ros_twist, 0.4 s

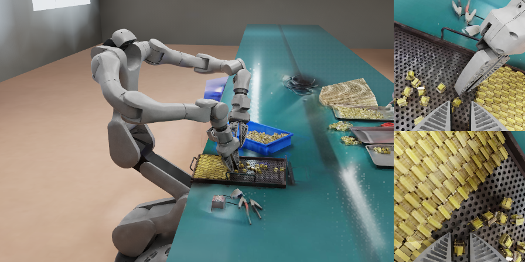R 547 -50 28, 17 36 -92, 48 78 40, 20. L 539 29 114, 12 -62 -78, -87 -44 22, 22. Camera 949 -1673 815, -32 88 -34, 94 34 0

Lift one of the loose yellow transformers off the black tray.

right_twist: {linear: {x: 0.003, y: -0.004, z: -0.001}, angular: {x: 0.01, y: 0.01, z: 0.01}}
right_gripper: {position: 0.004}
left_twist: {linear: {x: 0.001, y: 0.000, z: 0.004}, angular: {x: -0.01, y: -0.01, z: 0.00}}
left_gripper: {position: 0.023}
